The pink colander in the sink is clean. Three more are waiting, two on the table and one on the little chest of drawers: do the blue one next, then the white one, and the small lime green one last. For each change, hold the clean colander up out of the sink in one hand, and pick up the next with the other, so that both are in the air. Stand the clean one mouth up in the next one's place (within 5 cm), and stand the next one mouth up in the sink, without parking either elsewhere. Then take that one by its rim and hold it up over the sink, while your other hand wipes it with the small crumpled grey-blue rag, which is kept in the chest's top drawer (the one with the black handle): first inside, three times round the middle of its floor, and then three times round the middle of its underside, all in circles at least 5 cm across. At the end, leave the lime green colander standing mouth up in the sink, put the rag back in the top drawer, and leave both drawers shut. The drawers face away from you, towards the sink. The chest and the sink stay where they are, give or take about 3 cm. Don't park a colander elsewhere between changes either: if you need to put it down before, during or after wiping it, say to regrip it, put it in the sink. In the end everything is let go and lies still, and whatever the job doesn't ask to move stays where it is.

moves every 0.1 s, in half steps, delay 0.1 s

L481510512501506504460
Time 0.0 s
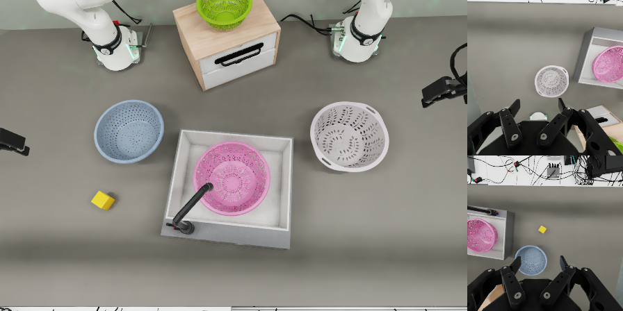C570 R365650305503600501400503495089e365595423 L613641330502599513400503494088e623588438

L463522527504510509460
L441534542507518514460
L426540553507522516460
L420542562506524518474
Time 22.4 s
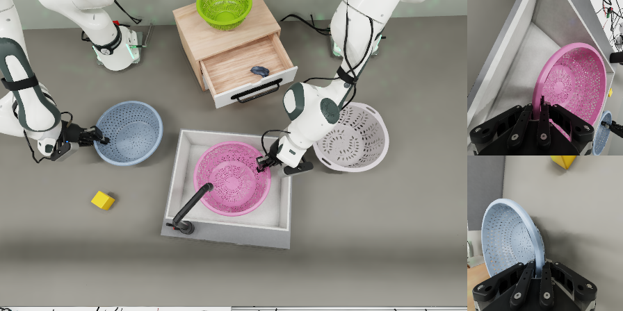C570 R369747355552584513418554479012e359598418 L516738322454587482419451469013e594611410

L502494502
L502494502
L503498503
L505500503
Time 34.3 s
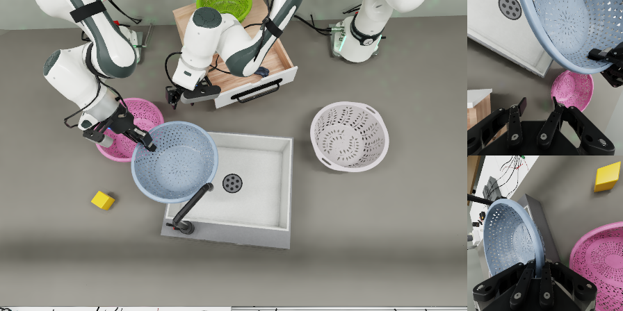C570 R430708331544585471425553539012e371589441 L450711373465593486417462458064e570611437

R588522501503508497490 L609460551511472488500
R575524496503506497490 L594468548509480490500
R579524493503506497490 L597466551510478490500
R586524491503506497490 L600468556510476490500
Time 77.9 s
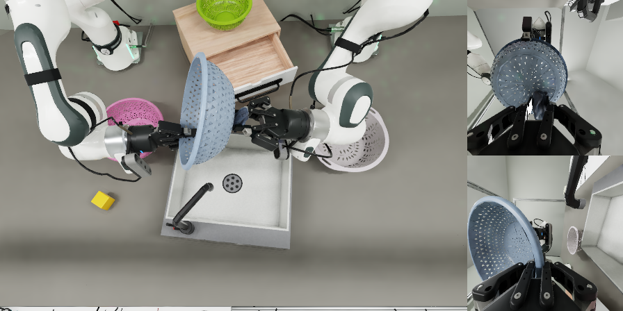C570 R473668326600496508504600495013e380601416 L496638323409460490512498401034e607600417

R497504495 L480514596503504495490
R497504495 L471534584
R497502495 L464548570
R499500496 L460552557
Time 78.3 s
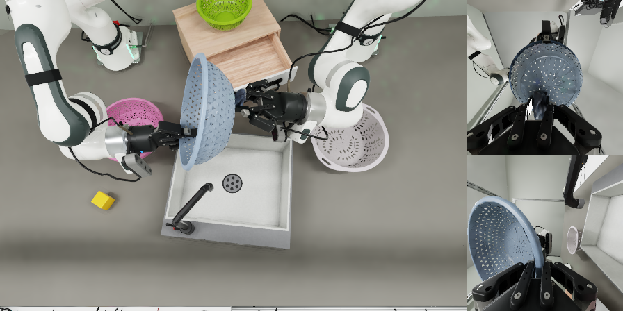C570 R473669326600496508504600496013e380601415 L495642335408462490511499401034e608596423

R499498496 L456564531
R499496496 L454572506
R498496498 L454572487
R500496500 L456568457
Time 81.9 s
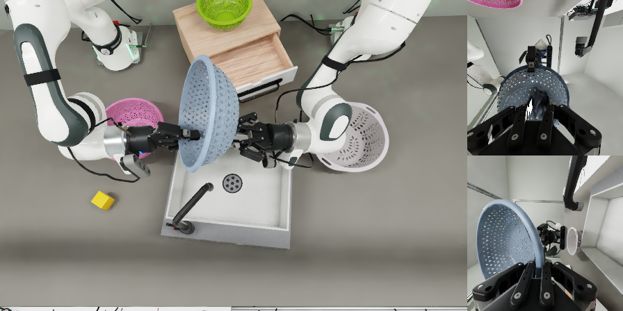C570 R472668325600497506504600495012e380601416 L490658319409461488514499401034e603609407

R501504504 L530386493501508496490
R502504502 L522400538501508494490
R500504502 L515418571502508492490
R500506500 L509442586502508492490
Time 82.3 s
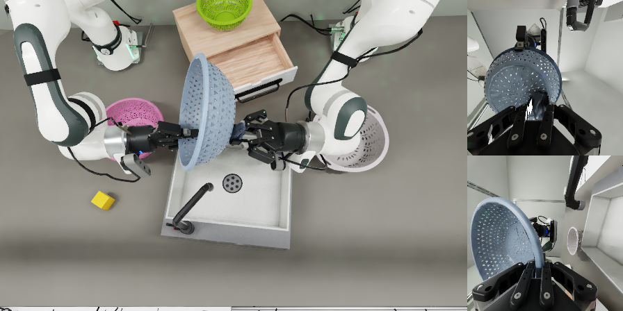C570 R472668326600496507504600495013e380601416 L494643316409459489513498401034e606605411

R500506498 L511492587502506498490
R500506498 L513530579503506503490
R499504496 L517556569502504509490
R499500494 L518556549500502510490
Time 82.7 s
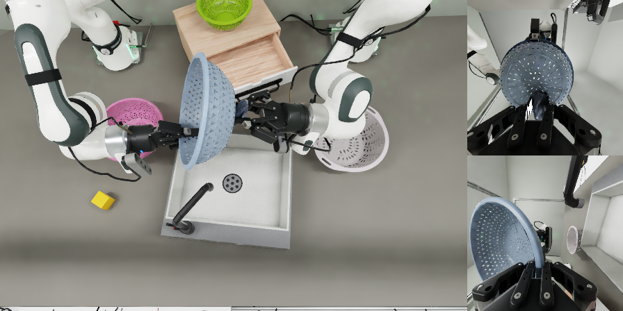C570 R473669327600496508504600495012e380601416 L496641328409460491511498401034e608599418

R498498491 L522552532499500512490
R498496491 L521544517499500512490
R499496494 L519538508499500512490
R499494494 L516534504500500510490
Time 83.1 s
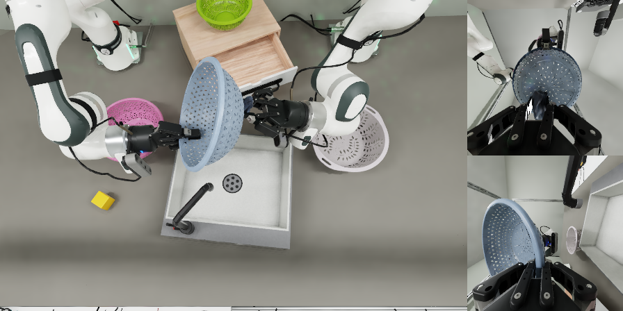C570 R473669326600497507503600495012e380601416 L499650335410457492510498401034e609600417

R499494494 L512528503500500510490
R499494494 L508522502500500508490
R499494494 L506518501500500508490
R499494494 L506516501498502508490
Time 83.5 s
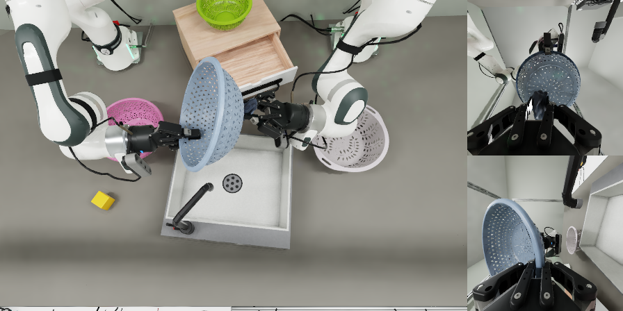C570 R473669326600497507503600495012e380601416 L501654336412454491511499401034e608601414

R499496496 L506516499498502508490
R499498496 L508516500498502508490
R499498496 L506516499
L504512501
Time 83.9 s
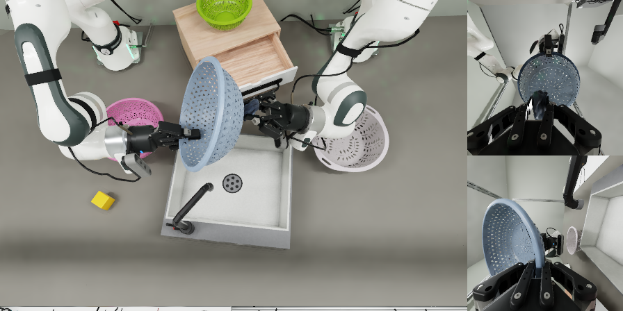C570 R473669326600497507503600495012e380601416 L503656337413452491511498401034e608603412

L500506500
hold
hold
hold
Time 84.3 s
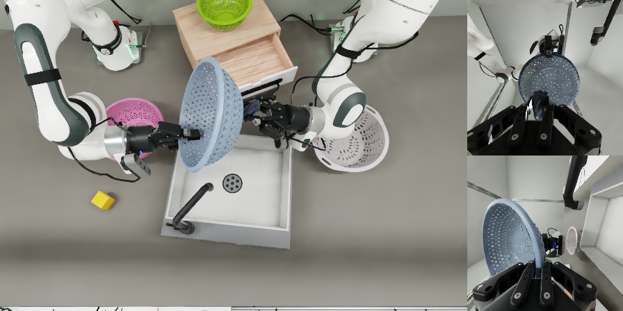C570 R472669326600497507503600495012e380601416 L503657337413451491511499401034e608603412

hold
L498504498
L498504500
L496502499
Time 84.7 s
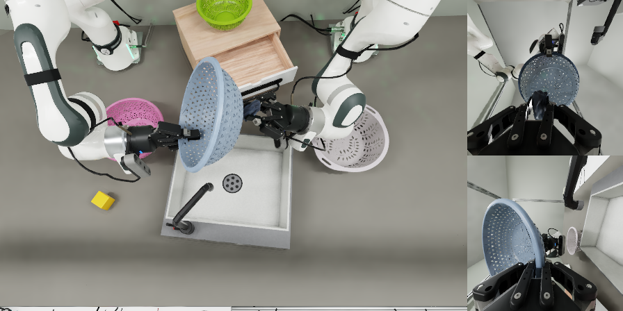C570 R472669326600497507504600495012e380601416 L503657337414450491511499401034e609604411

L497500497
L497498497
hold
hold
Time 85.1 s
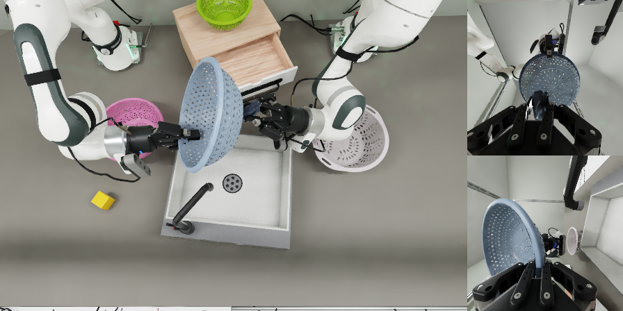C570 R472669325600497507504600495012e380601416 L503657337414450492510498401034e609605410

hold
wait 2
L521516505
L543530508501500496490
R495504505501502506490 L535548524493504484490
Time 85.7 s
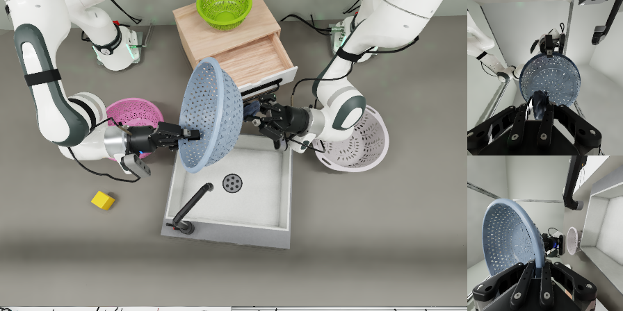C570 R472669325600497507504600495012e380601416 L503658337414450493509498400034e609605410

R488506508503504515490 L521560542486508470490
R477512513504508530490 L498562555480510461490
R466516523505512542490 L480558561478512454490
R456512539503512552490 L471552565474512451490
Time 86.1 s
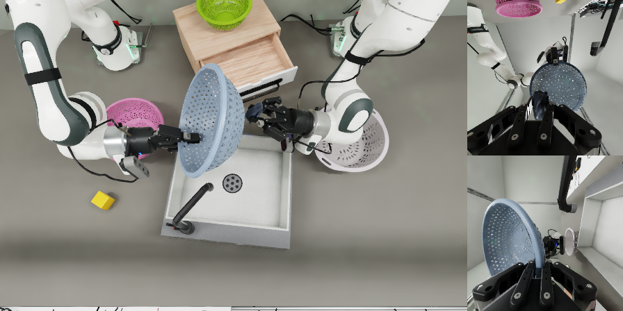C570 R472671323600502504498600498012e379600417 L506668341408462501503491400034e610605409

R447506552504514556490 L467546566473512449490
R442504557504514556490 L467544566473512449490
R438508558504514554490 L469544565473512449490
R438514558504514554490 L473544566472512451490
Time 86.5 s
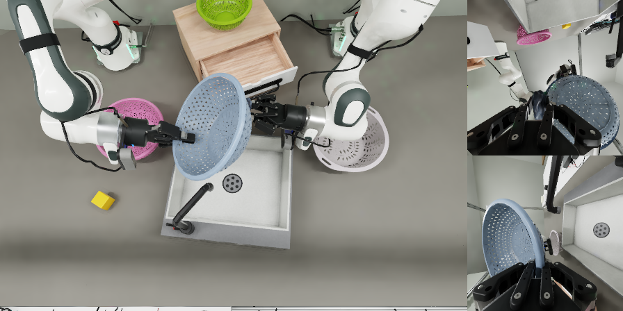C570 R468674325596528497472596503012e376594427 L499678350402486513490479403034e609601414

R436520555502514554490 L477546565474512451490
R441522552502514554490 L479546565474512451490
R443520551502514554490 L481546563476512452490
R448520550502514554490 L485542566477512450490
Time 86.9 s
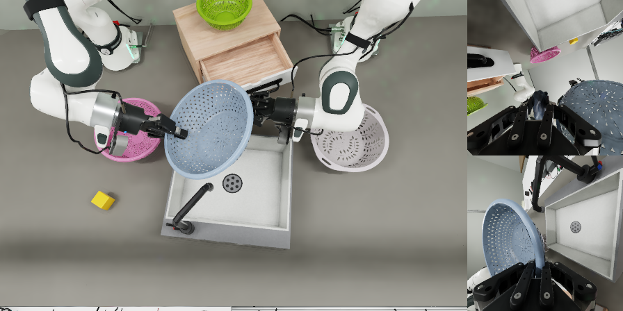C570 R461677329584553491448585510012e372590437 L494687359403513521475468408034e606598421

R448520548500514553490 L487538567479512450490
R452522547500514553490 L491530568479512450490
R452524547501512551490 L493526568478510452490
R460518540498510545490 L499524567478510452490
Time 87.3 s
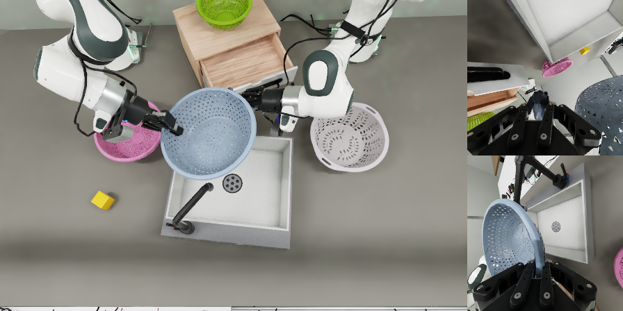C570 R457682333568572488430569518012e370588442 L491694367411537526460465415034e604595426

R463512535496508536490 L504522571478510452490
R468504524495504523490 L512520573478508452490
R471496518493502515490 L518516574478508452490
R473490512492498508490 L526510576478508452490
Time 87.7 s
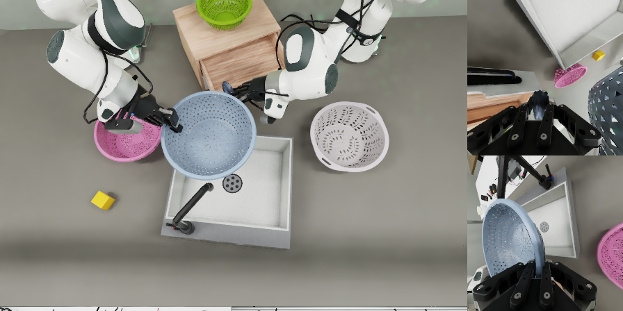C570 R455686337552584487419554524012e370588444 L489701377428564527442466426034e602593433

R473488512492498506490 L532504577476508453490
R475486513492498506490 L540498579476506453490
R475486513492498506490 L545494580475506455490
R479488512493498505490 L553486582475506455490
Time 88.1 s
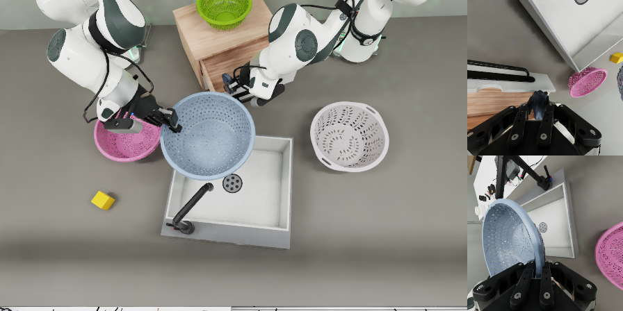C570 R454686337551585487418552524012e369588445 L490703387449583524428474435034e602591440

R485490511 L560482581473506455490
R490494506 L563478582473506455490
R496500501 L564476586475508455490
R501504496 L567482585477508456490
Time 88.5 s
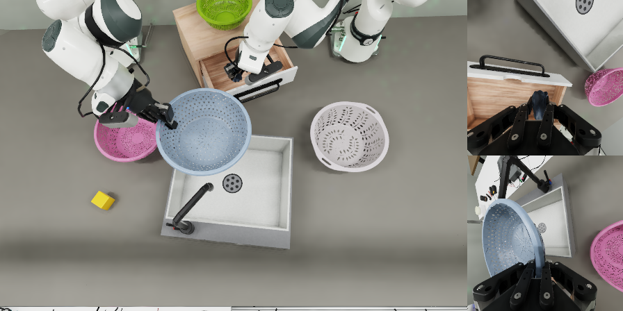C570 R451684339550585485417552522012e367587448 L496703398473595514418484445034e605588447

R503504495 L567490583475508455490
R505504495 L556522568479504465490
R505504495 L545552553485502474490
R503504495 L535558537491500484490
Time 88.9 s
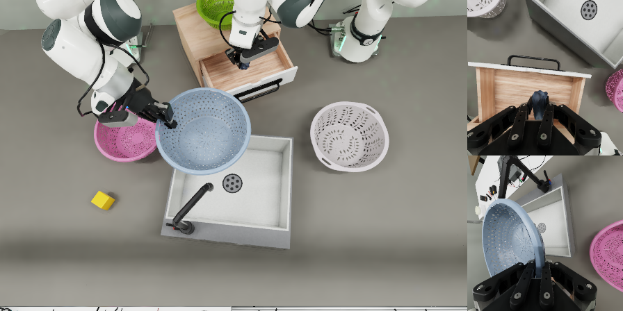C570 R451684340550585485417552521012e367587449 L503703409495600503412497452034e606587452

R504504493 L526576520496496491490
R504504493 L514586509497494497490
R504504493 L505576507498494500490
R503504495 L504576509498494500490
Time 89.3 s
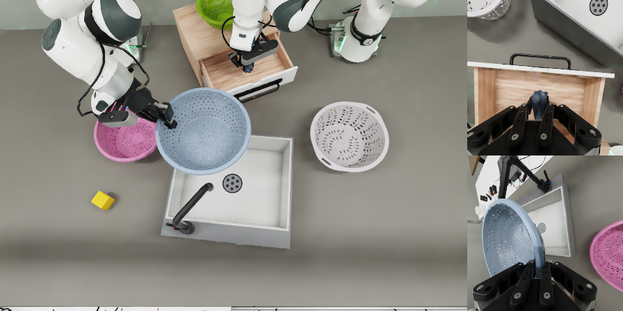C570 R451684340550585485417552521012e367587449 L507713412500600501411501454034e603588450

R503504495 L502572509498494502490
R503502495 L501552506498494502490
R503498495 L502534509498492502490
R503496495 L505516507498492502490
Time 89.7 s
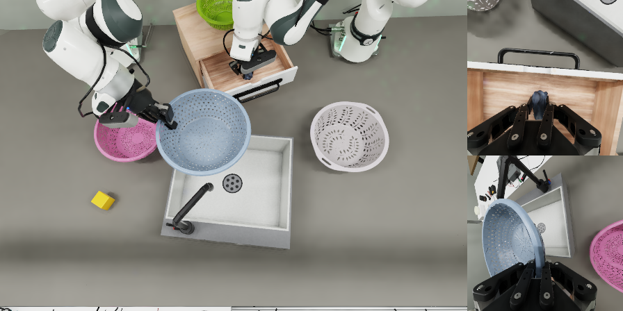C570 R451685339549586485417552522012e367587448 L506724412501600501411501454034e599590446

R503496497 L505506505498492502490
L505504505498494502530
L505506505498494502530
L505508505498494502530
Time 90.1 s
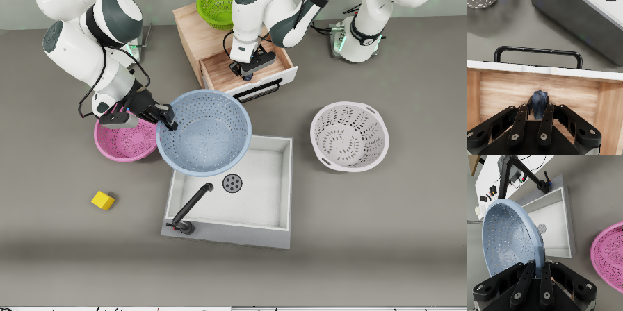C570 R451685339549586484417552521012e367587448 L506725412501600501411501454037e598591445

L505510505498494502524
L505512505498494502510
L507512506498494502500
L507484504498492502500
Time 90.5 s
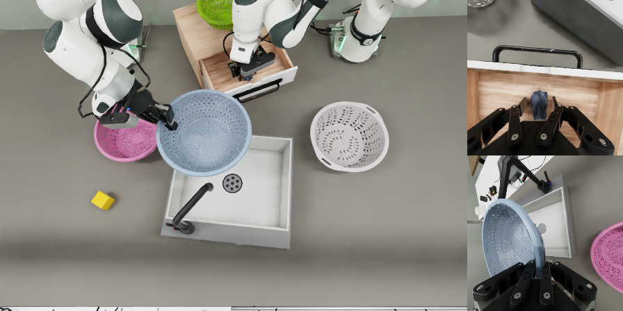C570 R451685339549586484417552521012e367587448 L506726412500600501411501454063e598591445

L507456504498492502500
L508426502496494501500
L510398502498494502500
L513392507498494500500
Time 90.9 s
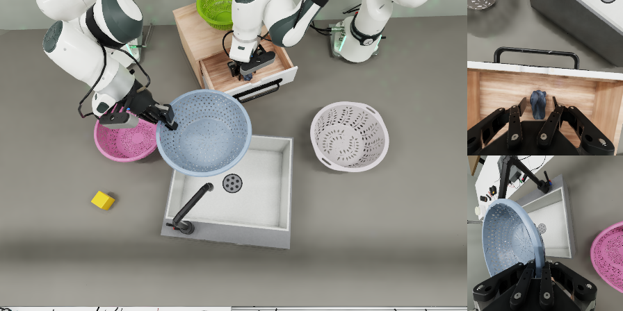C570 R451685339549586484417552522012e367587448 L505723411500600500411500454063e599590446

L522394493502500502495
L532404478503506505495
L536418469506510508495
L544446451506514510500
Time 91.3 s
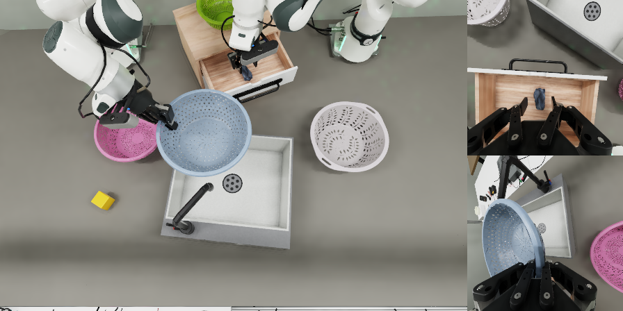C570 R451685339549586485417552522012e367587448 L507709408500600498410499457059e605588451

L549468439508516510500
L554486434508518510500
L547494455508514510500
L545498457506516510500
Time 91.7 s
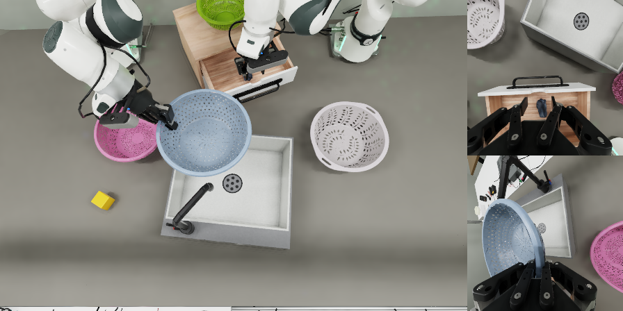C570 R451685339549586485417552522012e367587448 L513704396497600500406497466058e608587452

L543498454506518512500
L543498444505520513500
L537498455505514513500
L540502452505514513500
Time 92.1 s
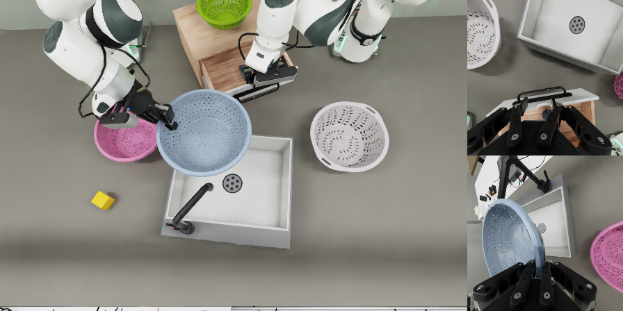C570 R451685339549586485417552522012e367587448 L519705386495600502403495477058e609587450

L540504450505516515500
L544506442507520516500
L537508455505516513500
L539510454505516513500
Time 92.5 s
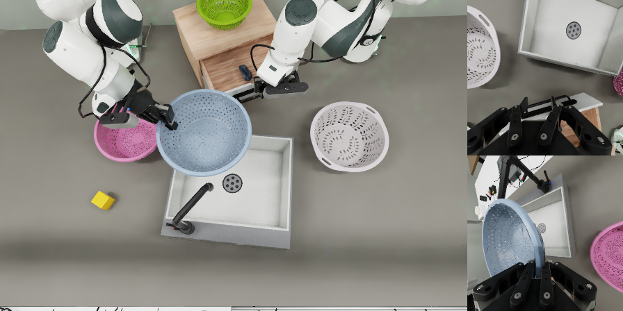C570 R451685339549586485417552522012e367587448 L526705376491599504401491488058e611587448

L541510454505518515500
L547510447507520516500
L539508455505514513500
L541506454505516513500
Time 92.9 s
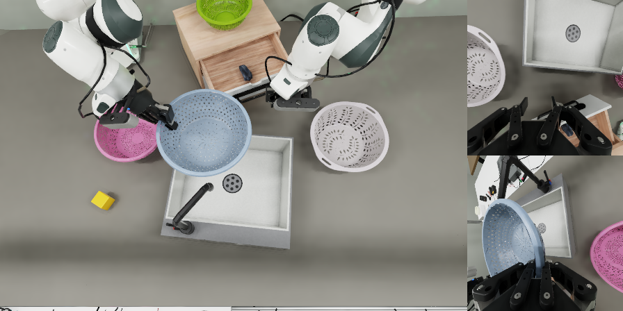C570 R451685339549586485417552522012e367587448 L535707367488599507401488500058e612587445

L541506454507518516500
L548504449507522516500
L540504460507516514500
L544504461507516514500
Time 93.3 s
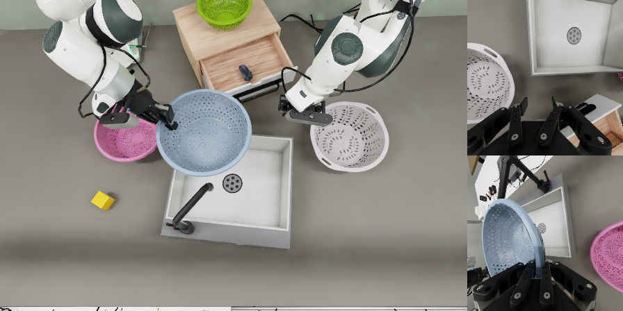C570 R451685339549586485417552522012e367587448 L543708360485598509402484510058e612587443

L546504461507518514500
L552504459509520516500
L543502465507516514500
L545502463507516514500
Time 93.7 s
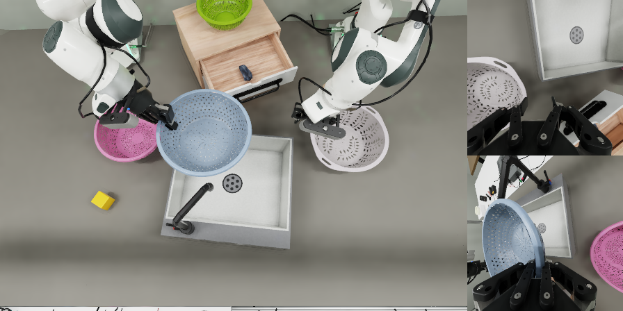C570 R451685339549586485417552522012e367587448 L554710352482598513405479522058e613588439

L547502464507518516500
L554504461507520516500
L544502467507516516500
L546504467507516516500
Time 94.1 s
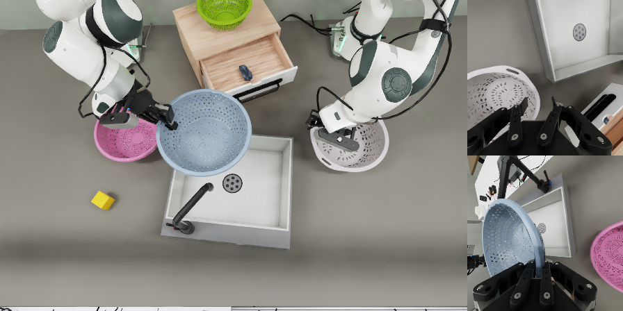C570 R451685339549586485417552522012e367587448 L563712347480597516408476531058e614589435

L549504466507518516500
L557504464507520516500
L544502469505514515500
L546502467505514515500
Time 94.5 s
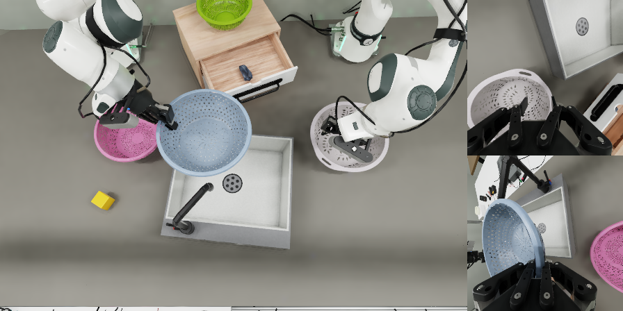C570 R451685339549586485417552522012e367587448 L574713342479596520413472541058e616591430

L551504466505518515500
L557504464507520516500
L546502467505516515500
L549504466505516515500
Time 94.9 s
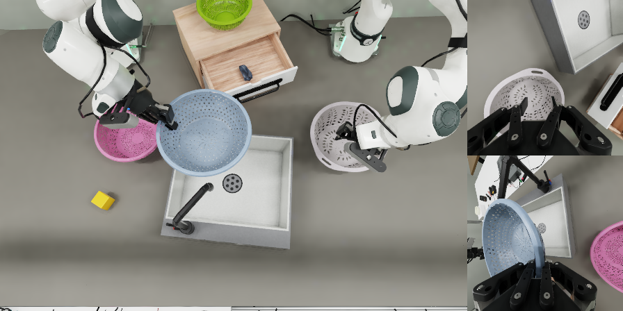C570 R451685339549586485417552522012e367587448 L585715337477594524419468550058e617593425

L553504465505518515500
L560504462505520515500
L549502466503516513500
L554504463503516513500
